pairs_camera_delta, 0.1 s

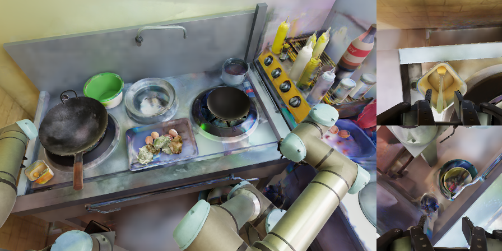R 416 142 922, 3 56 83, -79 -50 36, 54. L -753 167 1013, 2 57 82, -12 -81 57, 35. Camera 1085, -2 -56 -83

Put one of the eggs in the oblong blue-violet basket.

R: position x=-74 y=-19 z=+16 rotation rx=-0.1 ry=-2.8 rz=-4.1 grip=+1 | L: position x=-1 y=-1 z=-1 rotation rx=+0.1 ry=-0.1 rz=+0.0 grip=-1
